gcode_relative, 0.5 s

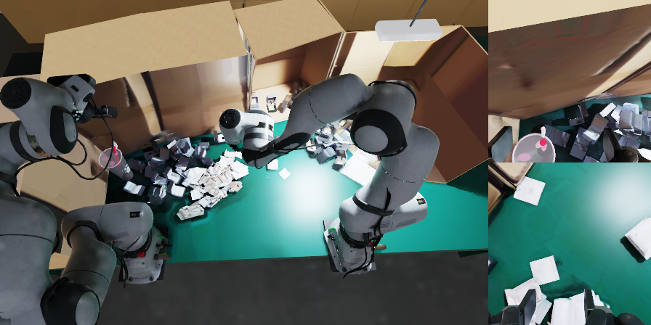R 353 2 100, 19 -11 -98, -68 -73 -5, 52. L 350 470 394, 47 -2 -88, 3 -100 4, 89. Camera -219 4 1156, 44 -1 -90, -4 -100 -1

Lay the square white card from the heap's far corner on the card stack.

T1 G91 G1 X0.0 Y0.0 Z-1.3 A-0.1 B0.0 C0.0 S51.5
